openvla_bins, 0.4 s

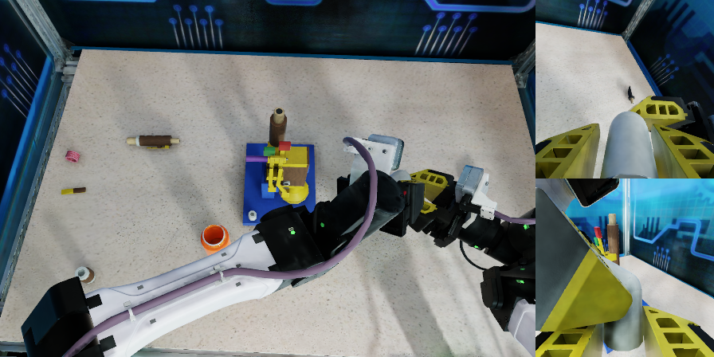R 213 17 638, -84 -49 22, 54 -77 35, 28. L 196 8 625, 67 -36 65, 74 20 -64, 41. Camera 826, 1 -43 -90

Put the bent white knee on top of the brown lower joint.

128 128 128 127 128 128 0 128 128 128 128 128 128 113
